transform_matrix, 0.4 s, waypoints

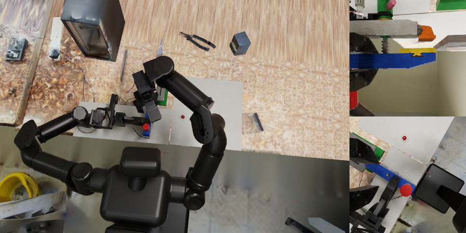R 339 21 278, -3 3 -100, -51 86 4, 43. L 307 26 143, 4 -100 -2, 0 -2 100, 26. Camera -20 -146 1445, 28 3 -96, 13 -99 0
right matrix: -0.860 -0.509 -0.032 0.339 -0.510 0.860 0.025 0.021 0.014 0.038 -0.999 0.278; gripper: 0.043
left matrix: 0.999 -0.004 0.036 0.307 0.036 -0.016 -0.999 0.026 0.005 1.000 -0.016 0.143; gripper: 0.026

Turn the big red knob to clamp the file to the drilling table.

right matrix: -0.858 -0.513 -0.009 0.338 -0.513 0.858 0.008 0.022 0.003 0.011 -1.000 0.271
left matrix: 0.999 -0.002 0.035 0.307 0.035 -0.016 -0.999 0.026 0.003 1.000 -0.015 0.143; gripper: 0.000
